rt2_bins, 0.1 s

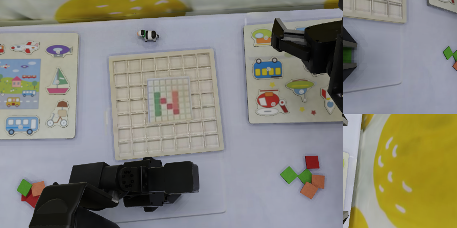R 460 -228 216, 80 10 -59, 14 -99 1, 107. L 209 2 22, 1 -50 -87, -100 -1 0, 24. Camera 158 5 837, 23 -1 -97, -4 -100 0

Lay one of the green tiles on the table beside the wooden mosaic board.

0 128 128 128 128 128 128 0 128 128 128 128 128 128 215
